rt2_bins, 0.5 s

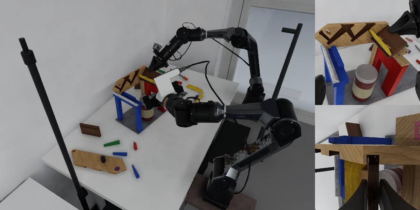R 463 -23 230, 39 70 -60, -10 -62 -78, 10. L 308 201 295, 75 -59 -29, -55 -81 21, 88. Camera -27 787 775, 38 -68 -63, -87 -49 0

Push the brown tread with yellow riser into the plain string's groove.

0 130 132 129 124 128 127 255 128 128 128 128 128 128 0
